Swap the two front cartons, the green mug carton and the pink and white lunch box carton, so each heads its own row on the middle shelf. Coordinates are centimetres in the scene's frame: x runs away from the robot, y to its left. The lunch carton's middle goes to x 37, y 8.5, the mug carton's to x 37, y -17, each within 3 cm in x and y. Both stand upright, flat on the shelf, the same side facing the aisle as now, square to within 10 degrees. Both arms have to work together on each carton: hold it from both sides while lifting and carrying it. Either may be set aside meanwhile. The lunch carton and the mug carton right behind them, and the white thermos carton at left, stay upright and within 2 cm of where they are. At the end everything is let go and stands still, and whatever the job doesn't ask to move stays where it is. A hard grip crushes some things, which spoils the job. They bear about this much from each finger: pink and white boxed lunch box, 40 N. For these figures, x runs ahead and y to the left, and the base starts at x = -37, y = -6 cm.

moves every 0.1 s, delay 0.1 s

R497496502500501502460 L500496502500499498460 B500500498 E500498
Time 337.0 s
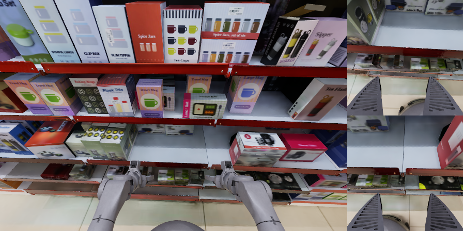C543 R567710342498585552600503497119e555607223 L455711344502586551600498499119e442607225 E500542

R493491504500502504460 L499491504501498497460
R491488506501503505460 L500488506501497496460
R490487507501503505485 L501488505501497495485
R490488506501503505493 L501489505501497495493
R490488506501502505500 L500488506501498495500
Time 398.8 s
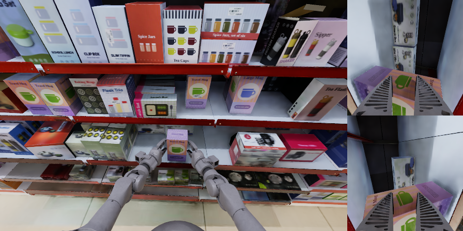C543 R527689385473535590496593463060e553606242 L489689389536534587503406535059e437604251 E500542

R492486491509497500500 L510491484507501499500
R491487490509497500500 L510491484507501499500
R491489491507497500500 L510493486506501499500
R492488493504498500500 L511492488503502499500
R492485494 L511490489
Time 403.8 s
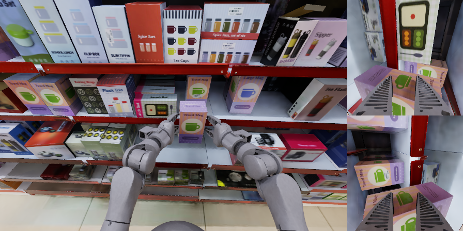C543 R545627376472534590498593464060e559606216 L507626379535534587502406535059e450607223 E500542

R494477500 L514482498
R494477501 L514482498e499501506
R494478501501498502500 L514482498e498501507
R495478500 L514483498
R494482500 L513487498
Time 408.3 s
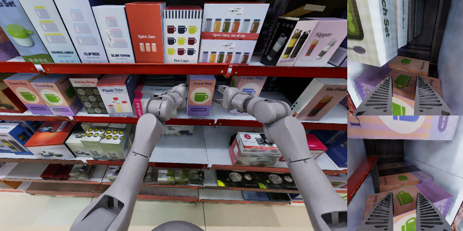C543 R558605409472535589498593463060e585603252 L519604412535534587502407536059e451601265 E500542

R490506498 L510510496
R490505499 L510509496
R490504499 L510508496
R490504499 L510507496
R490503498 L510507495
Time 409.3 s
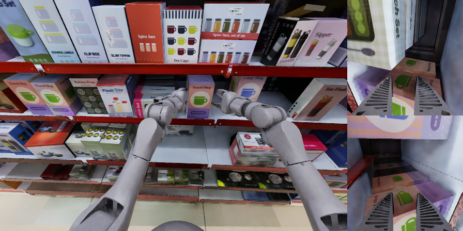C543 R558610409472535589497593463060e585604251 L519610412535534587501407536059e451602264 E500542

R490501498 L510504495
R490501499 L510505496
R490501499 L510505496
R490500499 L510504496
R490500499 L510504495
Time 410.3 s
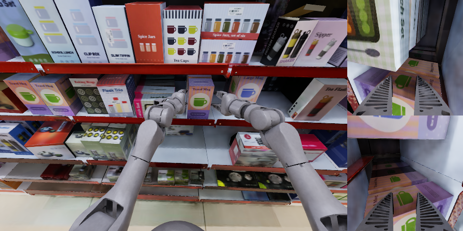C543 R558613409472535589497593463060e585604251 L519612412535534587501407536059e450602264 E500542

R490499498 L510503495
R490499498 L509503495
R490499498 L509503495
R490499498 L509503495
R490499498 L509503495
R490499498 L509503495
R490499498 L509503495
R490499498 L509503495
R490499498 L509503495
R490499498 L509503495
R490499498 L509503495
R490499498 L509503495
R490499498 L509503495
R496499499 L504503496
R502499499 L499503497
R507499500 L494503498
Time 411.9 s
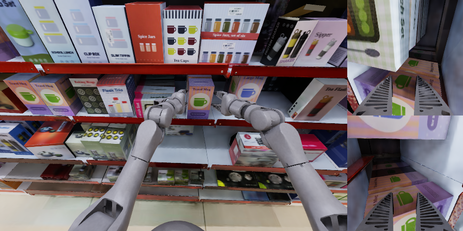C543 R558613409471535589498593463060e585604250 L519612412536534587501407536059e450602263 E500542

R506499501 L495503499
R503499495 L498502493
R500496488 L500501487
R500497484 L499501483
R500498484 L498501483
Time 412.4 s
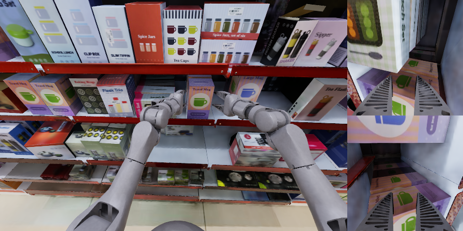C543 R560612407470534589498593464060e587604248 L517612409537534587501407536059e448603261 E500542

R501499485 L498501483
R501498485 L498501483
R501498485 L497501483
R501498486 L497502485
R501498487 L497501487
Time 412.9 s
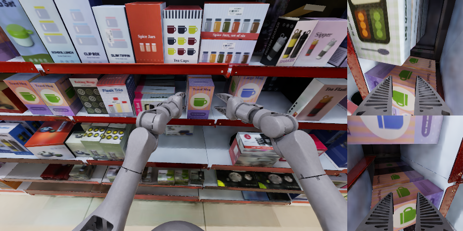C543 R560611399470534589498593464060e588604242 L516610402537534587502407535059e447605255 E500542

R501498488 L497501488
R502496489 L497499488
R502495489 L496498488
R502495490 L497498489
R501496491 L497499490
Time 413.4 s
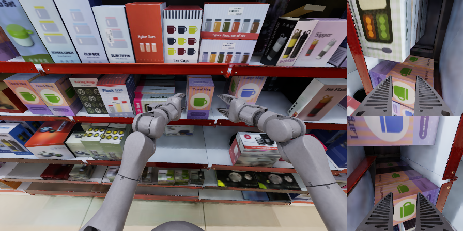C543 R562609393470534589498593464060e589604237 L515608396537534587502407536059e446606250 E500542

R501496492 L497499491
R501496492 L497499492
R501496493 L497499493
R501497494 L497500493
R501497495 L497500494
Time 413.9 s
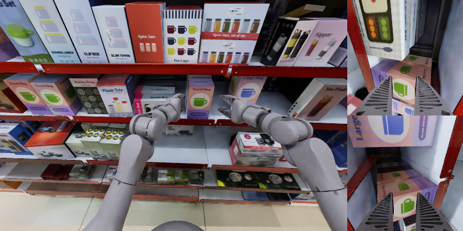C543 R562607390470534589498593464060e590604234 L514606393537534587502407536059e445606247 E500542

R501497495 L497501495
R500497495 L497501495
R500498496 L497501495
R500498497 L498501496
R501498497 L498501497
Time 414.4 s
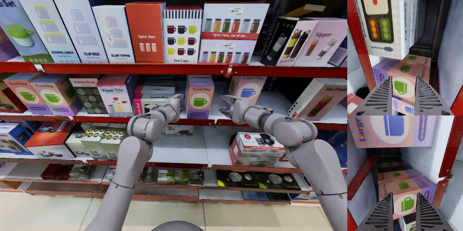C543 R563606388470534589498593463060e591604232 L513606391537534587502407536059e445607246 E500542

R500498497e508497497 L498501496
R500498497e508497497 L498501496
R499498497 L498501497
R499498497 L498501497
R500498498 L498501497
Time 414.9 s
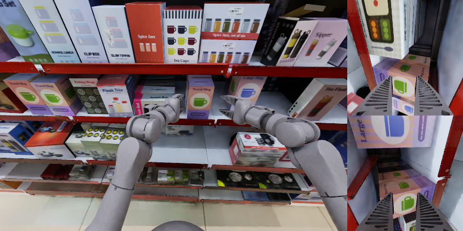C543 R563605387470534589498593463060e592603231 L513605390537534587502407536059e444607245 E500542

R500498498 L498502497
R500498497 L498502497
R500498497 L498501497e495499502
R500499497 L498501497e494499502
R500498498e508497498 L499500497
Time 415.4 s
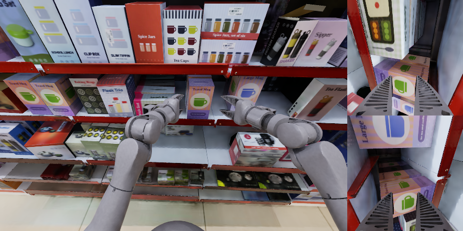C543 R563605386470534589498593463060e593603230 L512605389537534587502407536059e443607244 E500542

R500498498e509496498 L500499497
R499499498 L500500497
R498500498 L501502498
R498499499 L501503498
R498498500 L501503498
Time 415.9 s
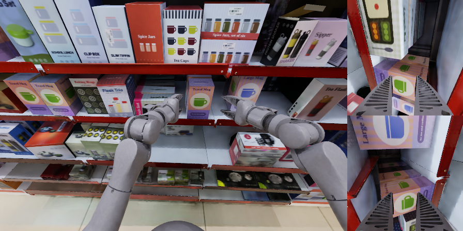C543 R564605385470535589498593463060e595602229 L512604388537534587502407535059e443607244 E500542

R498499500 L501503499
R498499500
R498499500
hold
hold
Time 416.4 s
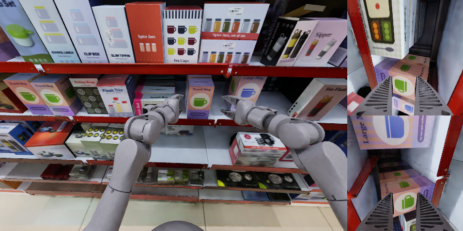C543 R564604385470534589498593463060e595602229 L512604388537534587502407536059e443607244 E500542

hold
hold
hold
hold
hold
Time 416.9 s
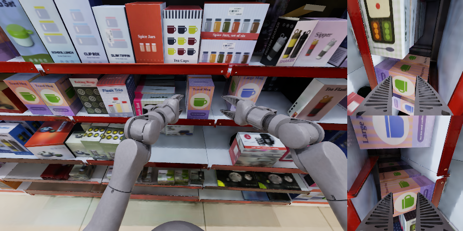C543 R563604385470534589498593463060e595602229 L512605388537534586502407536059e443607244 E500542

hold
hold
hold
hold
hold
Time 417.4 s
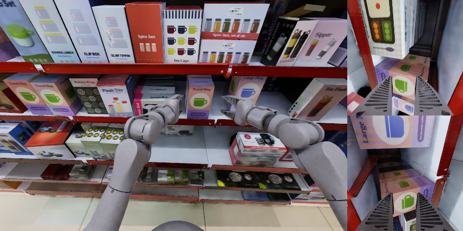C543 R563604385470534589498593463060e595602229 L512605388537534586502407536059e443607244 E500542

hold
hold
hold
hold
hold
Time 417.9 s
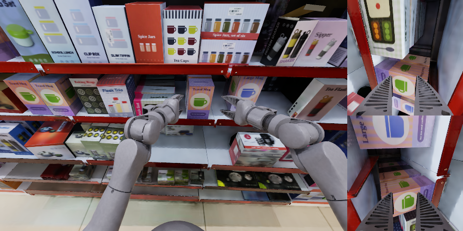C543 R563604385470534589498593463060e595602229 L512605388537534586502407536059e443607244 E500542

done
